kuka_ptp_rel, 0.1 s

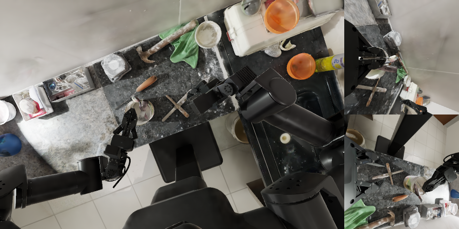R joints 11 -56 17 -135 13 29 74, 240 -154 161, -10 48 -87, 98 20 0, 43. L joints 110 131 27 -118 44 -38 64, 287 97 144, 76 -47 -45, -53 -85 0, 5. Camera 286 -99 880, -9 6 -99, -34 -94 -3

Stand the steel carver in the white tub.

R: GRIP(43.8)
L: PTP_REL {A1 0.49, A2 0.25, A3 0.21, A4 0.65, A5 0.05, A6 -0.23, A7 -0.07}
L: GRIP(0.0)
